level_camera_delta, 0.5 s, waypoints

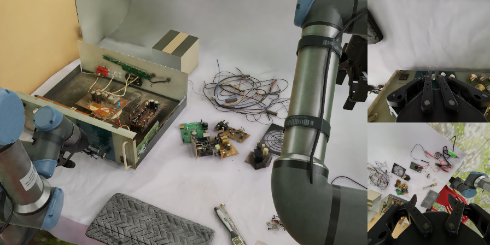R 370 794 956, -18 98 -1, 4 0 -100, 87. L -298 1256 1216, 27 88 39, -89 7 46, 13. Camera 1307, 0 68 74, 100 0 0

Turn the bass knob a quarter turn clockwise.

R500500500500500500501 L502499501515500528487
